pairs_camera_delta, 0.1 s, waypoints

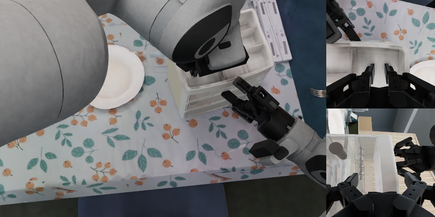R 158 -49 736, -76 -65 7, 10 -23 -97, 85. L 84 -92 721, 0 35 94, -95 28 -11, 20. Camera 858, 0 -34 -94

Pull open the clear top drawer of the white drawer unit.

R: position x=+1 y=-5 z=-5 rotation rx=-1.2 ry=+0.0 rz=+0.4 | L: position x=+3 y=+5 z=+9 rotation rx=+0.5 ry=+0.2 rz=-0.1 grip=+1
